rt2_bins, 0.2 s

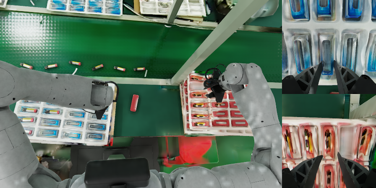R 361 -450 183, 2 2 -100, 100 -4 2, 36. L 309 71 86, 3 0 -100, 99 -11 3, 24. Camera 132 2 971, 26 -14 -95, -4 -99 14

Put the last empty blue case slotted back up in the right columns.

0 128 128 128 128 128 128 143 127 127 126 128 129 128 213
